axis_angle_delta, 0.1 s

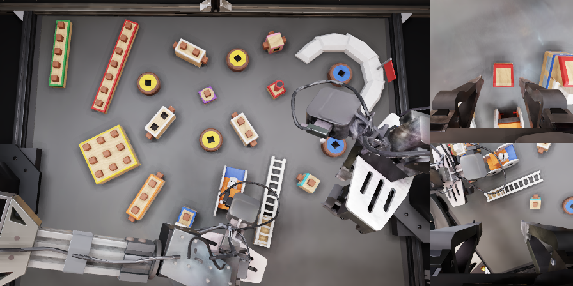R 1 -171 256, -20 28 -94, 76 -56 -32, 50. L -118 -11 33, 0 0 -100, 36 93 0, 55. Camera 3 0 712, 14 0 -99, 0 -100 0

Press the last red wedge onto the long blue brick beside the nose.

right position: 0.0 0.0 0.0; gripper: 5.0
left position: -0.2 0.4 -1.3; rotation: 0.86 0.19 -0.47 0.6; gripper: 5.6
